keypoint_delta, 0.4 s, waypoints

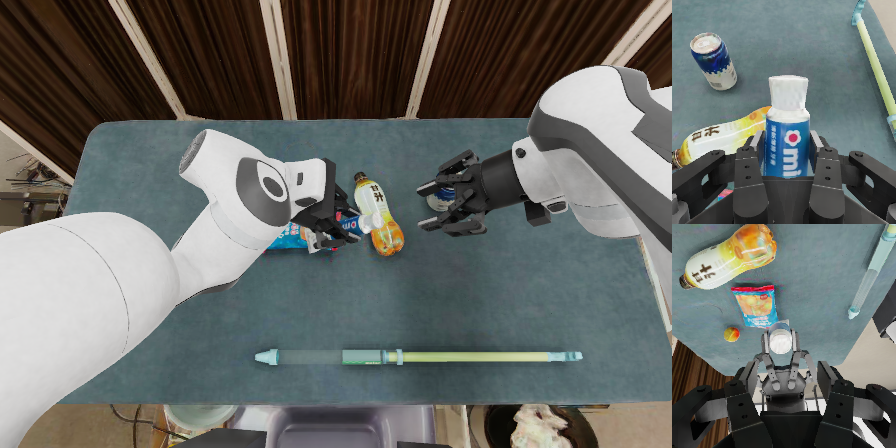R 146 566 261, -71 71 0, -7 -7 -99, 54. L 24 674 271, 67 74 -3, -4 -1 -100, 38. Camera 859, -1 93 38, 100 1 0

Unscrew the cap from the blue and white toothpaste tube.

R499499499501500501501501501 L513489488508494546504494470
